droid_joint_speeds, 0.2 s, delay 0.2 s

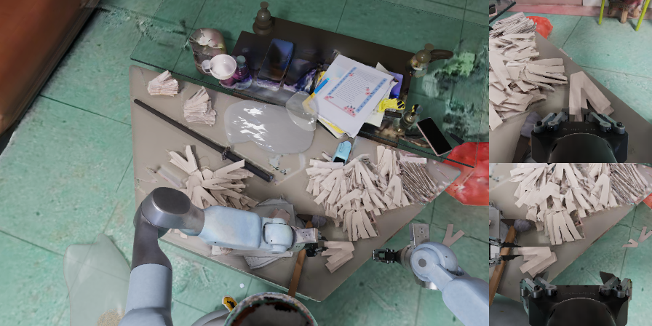R joints 0 -10 -57 126 115 -40 35, 309 -396 199, 25 0 -97, 0 -100 0, 92. L joints -11 -83 90 -84 -66 17 -5, 366 -239 64, 12 -64 -76, -99 -4 -12, 22. Camera 44 35 1409, 42 1 -91, 3 -100 0

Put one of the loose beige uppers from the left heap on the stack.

[-0.33, 0.00, 0.30, 0.00, 0.02, 0.05, -0.03, 0.11, 0.10, -0.05, -0.01, 0.14, 0.07, -0.03, 0.03, 0.96]
